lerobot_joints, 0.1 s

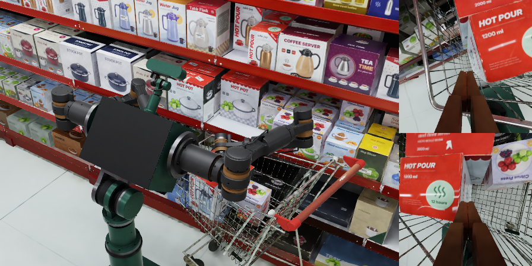R joints 35 77 -15 -129 43 84 127, 452 -179 -5, 49 24 -84, -1 -96 -28, 0. L joints -37 104 12 -111 -59 95 -104, 465 18 15, 46 -5 -88, -36 -92 -14, 0. Base. Head 0 39. Camera -827 -906 1237, 69 46 -56, 55 -83 0
{"right_j1.pos": 34.9, "right_j2.pos": 77.1, "right_j3.pos": -14.6, "right_j4.pos": -129.5, "right_j5.pos": 43.0, "right_j6.pos": 83.9, "right_j7.pos": 127.3, "right_grip.pos": 0, "left_j1.pos": -36.8, "left_j2.pos": 104.1, "left_j3.pos": 12.1, "left_j4.pos": -111.2, "left_j5.pos": -58.9, "left_j6.pos": 95.0, "left_j7.pos": -103.7, "left_grip.pos": 0, "forward.pos": 0.0, "left.pos": 0.0, "turn_left.pos": 0.0, "pan.pos": 0.0, "tilt.pos": 38.7}

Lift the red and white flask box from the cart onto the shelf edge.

{"right_j1.pos": 34.1, "right_j2.pos": 77.0, "right_j3.pos": -15.6, "right_j4.pos": -128.4, "right_j5.pos": 41.6, "right_j6.pos": 82.6, "right_j7.pos": 126.9, "right_grip.pos": 0, "left_j1.pos": -36.3, "left_j2.pos": 104.0, "left_j3.pos": 13.2, "left_j4.pos": -110.3, "left_j5.pos": -57.9, "left_j6.pos": 94.0, "left_j7.pos": -103.3, "left_grip.pos": 0, "forward.pos": 0.0, "left.pos": 0.3, "turn_left.pos": 0.0, "pan.pos": 0.0, "tilt.pos": 38.7}
